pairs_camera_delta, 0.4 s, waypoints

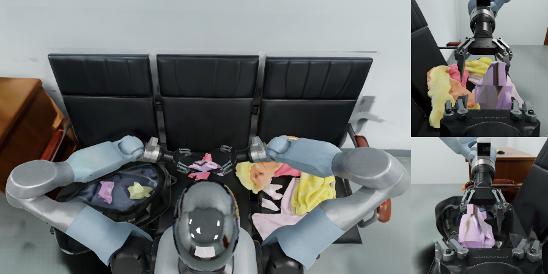R 14 106 1013, -91 20 35, 4 -82 57, 84. L -19 117 1027, 93 24 28, -4 82 -57, 62. Camera 1231, -1 -57 -82

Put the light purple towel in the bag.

R: rotation rx=+0.0 ry=+0.0 rz=+0.0 grip=+1 | L: position x=-135 y=-45 z=-69 rotation rx=-2.4 ry=-18.7 rz=-6.6 grip=-41
